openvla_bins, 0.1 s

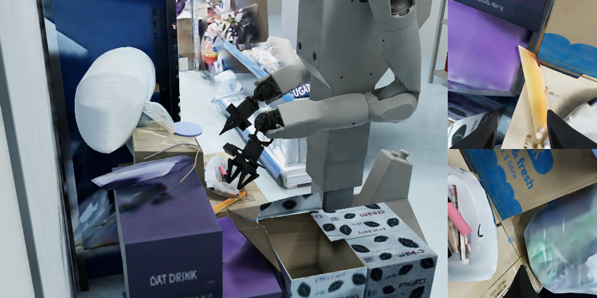R -6 -56 2026, -70 69 -19, -69 -72 -5, 0. L 34 107 1844, -48 87 3, -61 -36 70, 45. Camera 998, 0 -90 -44

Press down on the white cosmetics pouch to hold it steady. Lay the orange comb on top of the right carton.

127 129 129 127 131 126 0 128 130 128 128 125 126 130
